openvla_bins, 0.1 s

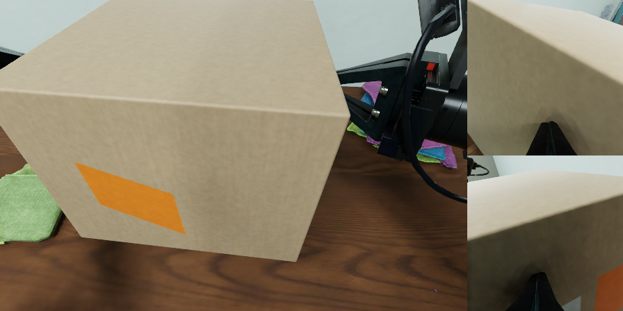R 92 -70 270, -85 -32 41, 52 -49 70, 0. L -168 -82 290, 84 -27 48, 55 39 -74, 0. Camera 470, 2 -67 -74

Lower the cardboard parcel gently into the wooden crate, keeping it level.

129 122 135 127 127 127 0 130 122 133 129 130 130 0
